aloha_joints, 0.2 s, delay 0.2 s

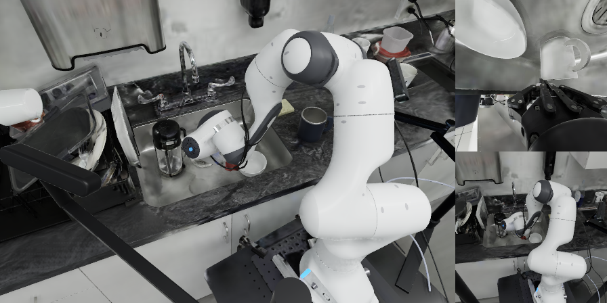R joints -26 44 37 -122 -108 107 144, 593 -56 112, 40 -76 -52, 87 49 -6, 4. Camera -153 403 997, 57 -32 -75, -49 -87 0
[-0.448, 0.768, 0.652, -2.137, -1.889, 1.866, 2.520, 0.05]

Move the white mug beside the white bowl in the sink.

[-0.421, 0.786, 0.643, -2.084, -1.829, 1.787, 2.511, 0.00]
